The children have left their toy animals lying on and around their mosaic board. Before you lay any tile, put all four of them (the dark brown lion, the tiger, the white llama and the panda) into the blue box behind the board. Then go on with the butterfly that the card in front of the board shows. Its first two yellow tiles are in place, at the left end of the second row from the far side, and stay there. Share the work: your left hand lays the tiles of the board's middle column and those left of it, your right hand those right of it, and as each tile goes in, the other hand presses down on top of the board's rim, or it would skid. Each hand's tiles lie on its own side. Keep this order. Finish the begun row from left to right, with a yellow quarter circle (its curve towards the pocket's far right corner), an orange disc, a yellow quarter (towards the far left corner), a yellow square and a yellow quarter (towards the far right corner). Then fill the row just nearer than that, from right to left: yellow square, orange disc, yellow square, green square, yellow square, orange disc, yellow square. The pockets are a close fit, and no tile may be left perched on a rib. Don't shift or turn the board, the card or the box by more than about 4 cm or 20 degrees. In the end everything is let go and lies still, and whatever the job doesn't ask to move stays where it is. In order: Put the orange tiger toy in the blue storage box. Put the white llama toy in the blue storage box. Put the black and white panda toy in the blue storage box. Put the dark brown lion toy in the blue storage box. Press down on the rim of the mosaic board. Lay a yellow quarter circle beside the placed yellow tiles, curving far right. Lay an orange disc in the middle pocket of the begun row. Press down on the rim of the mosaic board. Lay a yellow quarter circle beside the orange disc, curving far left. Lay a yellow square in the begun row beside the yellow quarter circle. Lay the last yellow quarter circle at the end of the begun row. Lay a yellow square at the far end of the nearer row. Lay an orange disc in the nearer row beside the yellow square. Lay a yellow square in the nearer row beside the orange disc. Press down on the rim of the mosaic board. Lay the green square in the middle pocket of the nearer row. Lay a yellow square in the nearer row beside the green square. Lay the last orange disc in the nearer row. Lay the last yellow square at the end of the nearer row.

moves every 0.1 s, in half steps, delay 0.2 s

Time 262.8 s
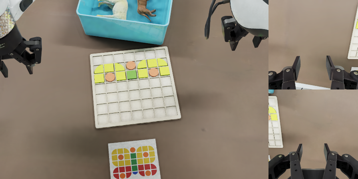C562 R560676366500600500599500514050e594577255 L436676348499600501599501514050e409581234

L502500504
L502496504
L502494502
R498500504 L502494502
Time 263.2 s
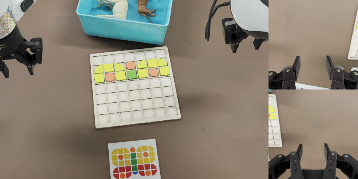C562 R561676365500600499599500514050e594577255 L436677349500600500599500514050e409581235

R496500504
R496500504
R496500504
R498500504
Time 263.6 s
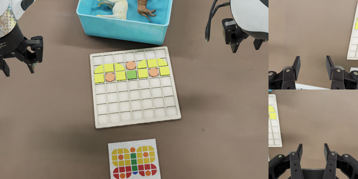C562 R561676365500600500599500514050e594577254 L437676349500600500599500514050e409581235

R498500502
R498502502
hold
hold
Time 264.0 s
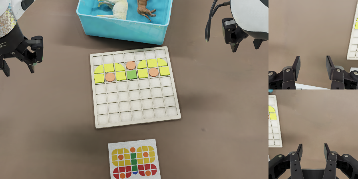C562 R561676365500600500599500514050e594577254 L437677349500600500599500514050e409581235

hold
hold
hold
hold
hold
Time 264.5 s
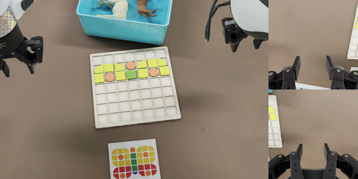C562 R561676365500600500599500514050e594577254 L437677349500600500599500514050e409581236

hold
hold
hold
hold
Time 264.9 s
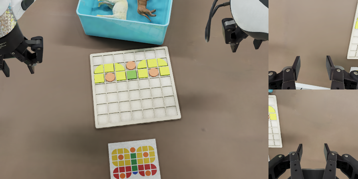C562 R561676365500600500599500514050e594577254 L437677349500600500599500514050e409581236

hold
hold
hold
hold
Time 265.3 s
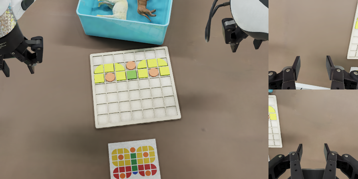C562 R561676365500600500599500514050e594577254 L437677349500600500599500514050e409581236

hold
hold
hold
hold
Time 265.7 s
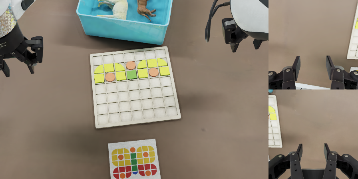C562 R561676365500600500599500514050e594577254 L437677349500600500599500514050e409581236

done
